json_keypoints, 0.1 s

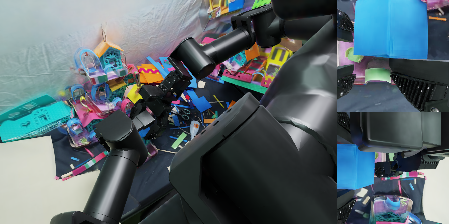R 329 117 95, 6 64 -77, 99 -10 -1, 75. L 304 191 31, 0 -14 -99, -100 7 -1, 41. Camera 46 362 805, 32 -46 -83, -69 -71 13
{"right": {"points": [321.7, 39.9, 187.1, 281.5, 121.6, 95.6, 376.3, 111.9, 95.0]}, "left": {"points": [304.0, 207.6, 150.1, 273.2, 193.0, 31.1, 333.9, 188.6, 31.5]}}

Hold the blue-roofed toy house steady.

{"right": {"points": [321.7, 39.9, 187.2, 285.3, 121.2, 95.6, 372.4, 112.4, 95.0]}, "left": {"points": [303.1, 210.5, 160.8, 271.8, 196.1, 41.9, 332.6, 191.7, 42.1]}}
